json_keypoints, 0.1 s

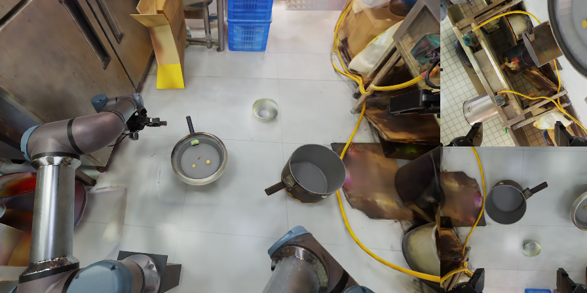R 371 -349 874, 48 -2 -88, 1 100 -2, 87. L 658 361 388, 6 -100 7, 45 -4 -89, 88. Camera 83 -3 1209, 48 7 -87, 8 -100 -4
{"right": {"points": [313.6, -346.0, 979.1, 370.6, -402.2, 874.8, 371.3, -295.0, 872.5]}, "left": {"points": [651.3, 480.4, 379.1, 682.7, 358.8, 340.0, 633.9, 363.0, 435.8]}}

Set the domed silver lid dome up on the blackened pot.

{"left": {"points": [652.4, 478.3, 370.9, 686.6, 357.6, 331.4, 637.6, 360.4, 427.1]}}
